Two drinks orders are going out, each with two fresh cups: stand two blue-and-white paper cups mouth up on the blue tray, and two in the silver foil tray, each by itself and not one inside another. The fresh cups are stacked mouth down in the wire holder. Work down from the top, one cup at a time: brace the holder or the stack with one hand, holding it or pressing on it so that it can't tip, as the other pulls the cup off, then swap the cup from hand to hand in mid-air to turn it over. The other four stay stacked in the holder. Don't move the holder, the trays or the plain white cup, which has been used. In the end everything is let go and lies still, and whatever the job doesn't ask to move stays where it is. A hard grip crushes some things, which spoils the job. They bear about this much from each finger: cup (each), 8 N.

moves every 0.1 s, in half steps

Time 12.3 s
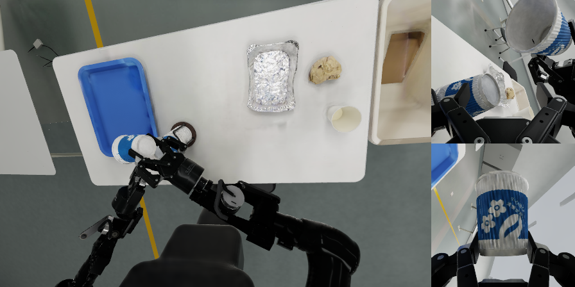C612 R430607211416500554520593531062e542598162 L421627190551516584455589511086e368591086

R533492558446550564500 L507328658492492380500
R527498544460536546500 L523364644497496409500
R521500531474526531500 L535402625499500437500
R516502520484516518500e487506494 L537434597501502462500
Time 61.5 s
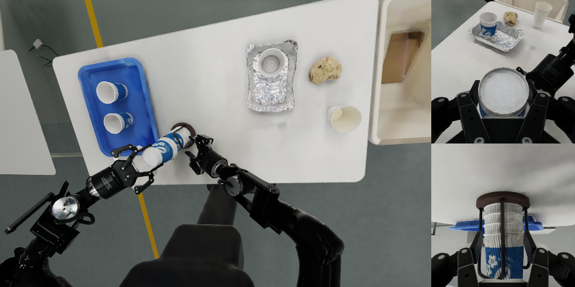C612 R439671189421557524529500596069e536595167 L431627196573555541445513582062e350577122

R537444506472520533525 L522492553457444404500
R538424519455534555510 L523490559454440394500
R537408529441546574500 L520490565451434389500
R535396540429556588500 L520490567449432385500
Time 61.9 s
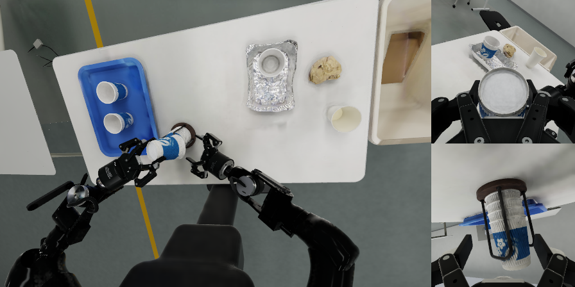C612 R442664190415546525538521590086e543596164 L435626202580533550440548564062e355587119

R536388549422562597500 L518490569447430383500
R539380559419566603500 L516492570447430383500
R546376568417570605500 L514494570446430383500
R552364575417572607500 L512498568447432385500
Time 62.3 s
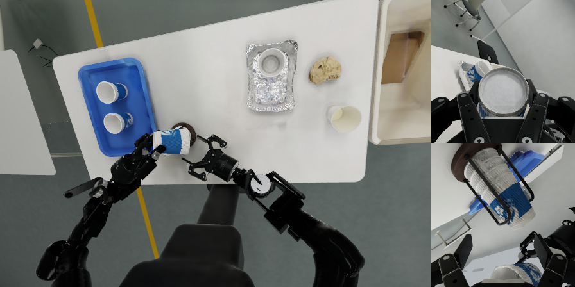C612 R445651194409522535541563566086e548600155 L438624210574509566457582537062e364600116

R559356582415574609500 L510500566447434387500
R557352583417572607500 L508504555455444404500
R556352587419570603500 L507506545461454421500
R538376585431558586500 L502508530472466444500
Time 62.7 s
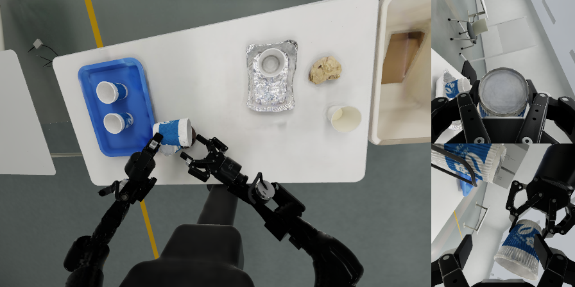C612 R450636203418501557523592531086e550604146 L439624216559496581487598515062e375609113

R518396583443546572500 L502508518480478463500
R493424578462532552500 L501508510489486476500
R473448573474520535500 L499506506492492485500
R466468562483512522500 L500506504495494491500
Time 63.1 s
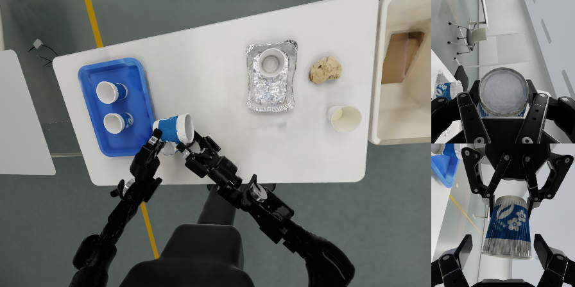C612 R451627211427495568505599513086e547606142 L440624218553494585497600509062e380612112

R466480552490508513500 L498504502497496496500
R473486537493504507500 L498504500
R481492524496502503500
R486494514
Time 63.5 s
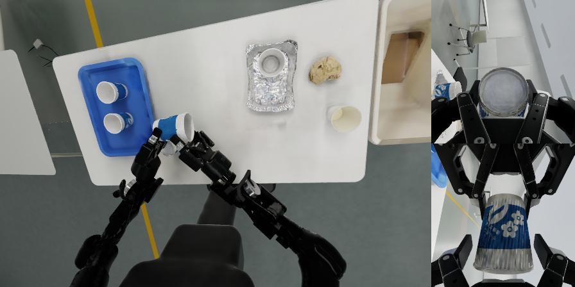C612 R448624216429494570501600509086e543607144 L439625218551494586499600507062e381612111

R491496509
R493498507
R495498505
R498498504
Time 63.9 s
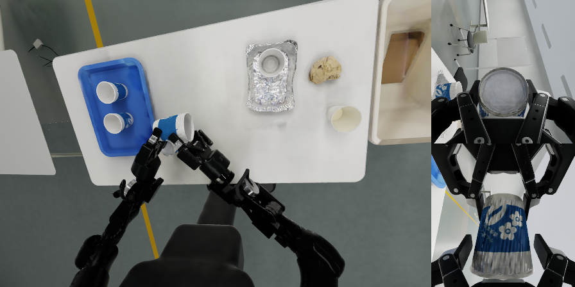C612 R447624217429494570501600509086e542607145 L439625218551494586499600507062e381612111

hold
hold
hold
hold
hold
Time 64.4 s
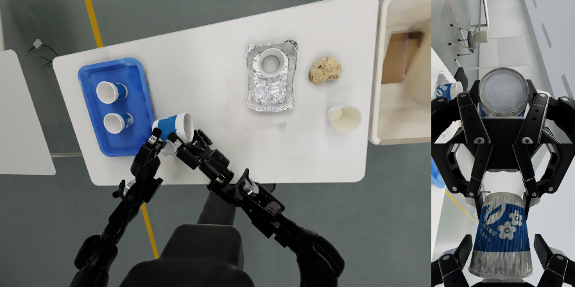C612 R446624217429494570501600508086e542607145 L439625218551494586499600507062e380612111

R500500498500500500482
R500500498500500500482
R500500498500500500488
hold
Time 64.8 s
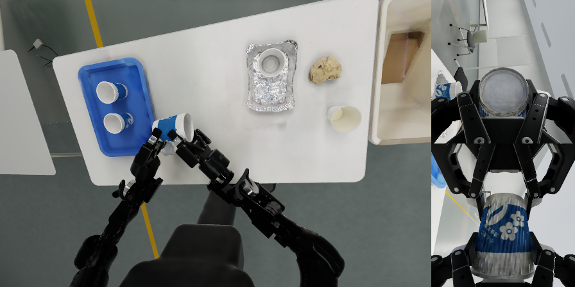C612 R446624217429495570501600508071e542607145 L439625218551494586498600508062e380612111

hold
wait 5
L500502500500500500524
L500502500500500500524
L500500500500500500516
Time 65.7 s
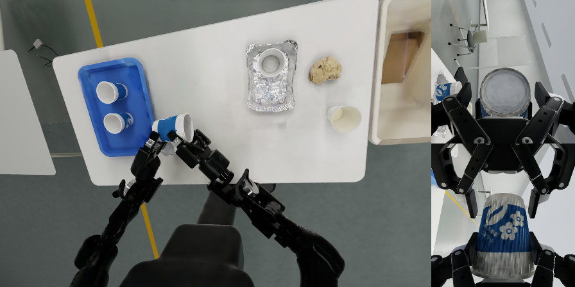C612 R446624217429494570500600508071e542607145 L439625218551494586498600508083e380612111

hold
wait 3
R512502503 L493500493
R524502505 L486500486
R557508515506498487500 L459498469
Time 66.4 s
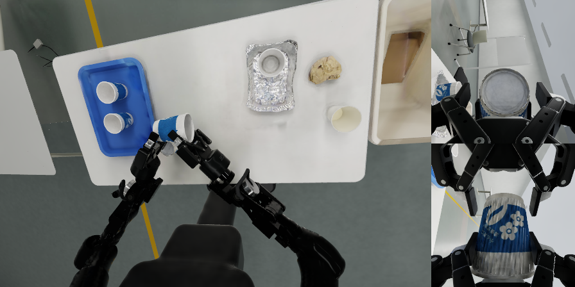C612 R447624217429494570501600509071e542607145 L439625218551494586498600508085e380612111

R588514523511494471500 L433498452
R621528535523488440500 L394490439
R646540546534482413500 L362482427
R665550556546476389500 L338474422
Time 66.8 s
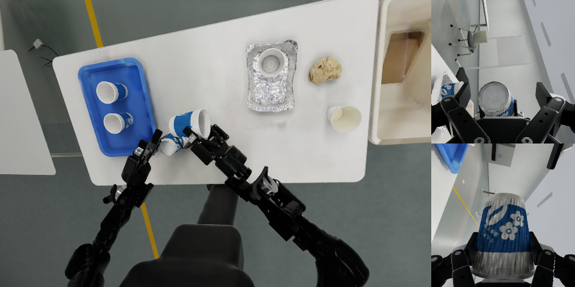C612 R459627220426503567519597517071e554601148 L429624211551494586498600508085e374606105

R680560562552472371500 L324468419
R695568570555472360500 L343468429e438406426
R711572575558472354500 L366468440e457420436
R720576581558472354500 L404474458
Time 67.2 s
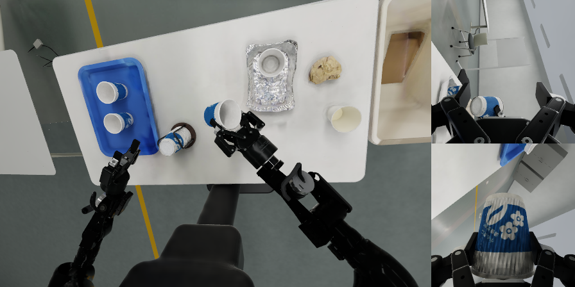C612 R475634225425525561555575536071e566589155 L413622204551494586498600508085e366597097

R726578583557472356500 L435482472
R702590576552476369500 L460488483
R679602570546480385500 L473492489e509496479
R635618554537486410500 L481496494e515504480
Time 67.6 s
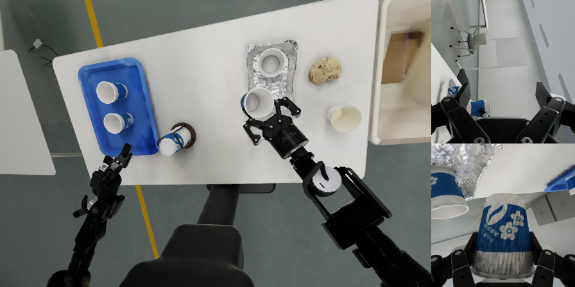C612 R499646234440551562579524557071e572579159 L406620201552494585498600508085e365593094

R594632539528488433500 L486498496
R561634525519492456500 L492502497
R534634516513494471500 L498504498
R519618508508496483500 L500504500
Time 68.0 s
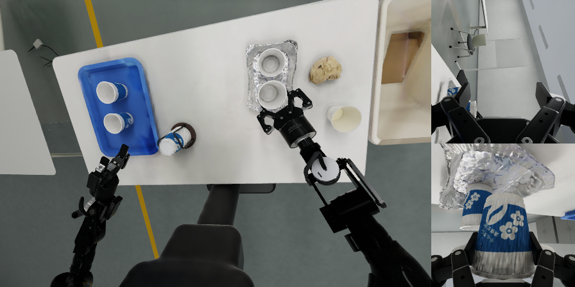C612 R507661238449557565580503560071e567582161 L404619200551494586499600508085e366594092

R510606501505496489500 L504504500e517514492
R504582498503498494500 L504502500e519516492
R500562498 L504500502
R500542498 L504500502
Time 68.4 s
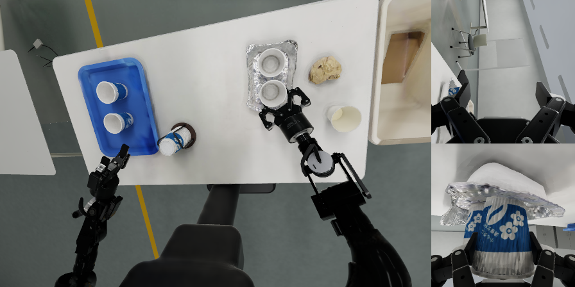C612 R508670238451558565580500561071e561588162 L404620200551494586498600508085e368595091

R498526498
R498516500
R498510500
R498506500
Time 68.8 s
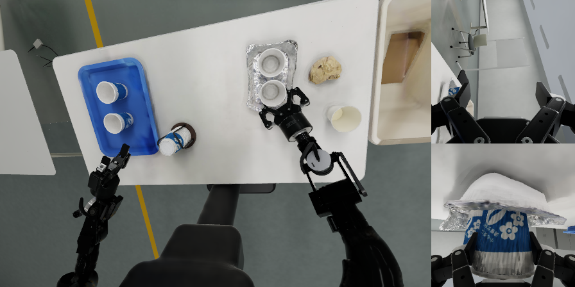C612 R508673238451558565579499561071e559590162 L405620201551494586498600508085e369596090

R498504500
hold
hold
hold
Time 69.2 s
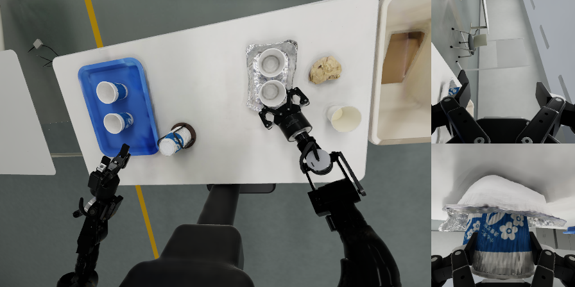C612 R508674238451558565579499561071e559590162 L405620201551494586498600508085e369596090

hold
hold
hold
hold
hold
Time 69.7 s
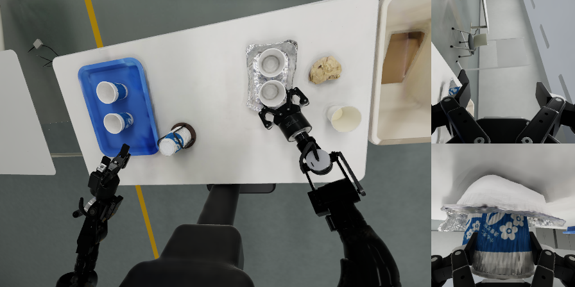C612 R508674238451558565579499561071e558590162 L405620200551494586498600508085e369596091

hold
hold
hold
hold
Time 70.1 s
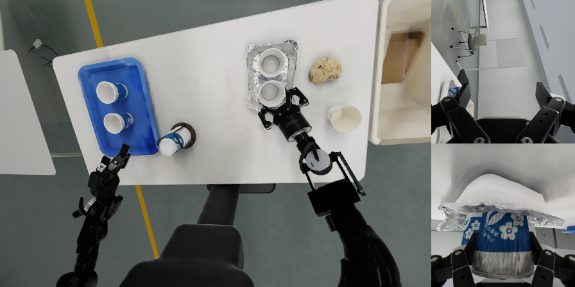C612 R508673237450558565579499561071e559590162 L405620201551494586498600508085e369596091

R504500500500500498516
R502500500500500498516
R502500500500500500511
hold
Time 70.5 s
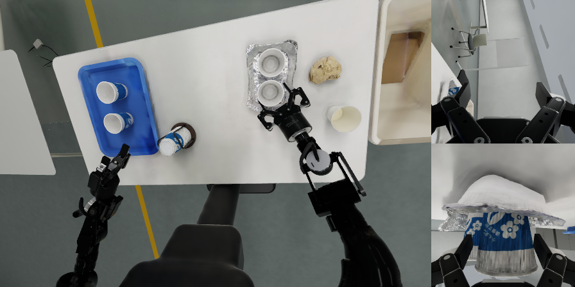C612 R508674237451558565579499561086e559590162 L405620201551494586498600508085e369596091

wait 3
R503492492
R510486485
R524464465
R539448446
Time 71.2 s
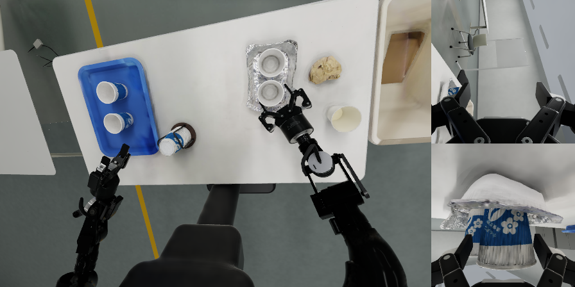C612 R509672236450558565579499561086e562588161 L405620201551494586499600508085e369596091

R548422435
R553402426
R546402435
R539406444
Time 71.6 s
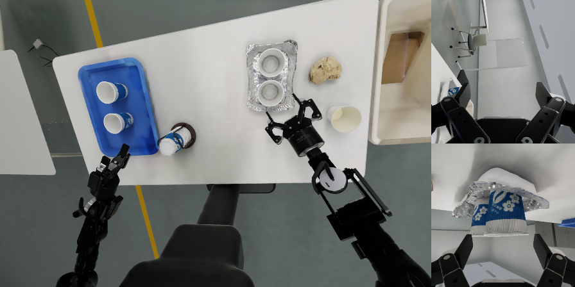C612 R514663230450557565579499561086e572581157 L405620201551494586498600508085e369596091

R527430459
R517450472
R510468481
R507480489
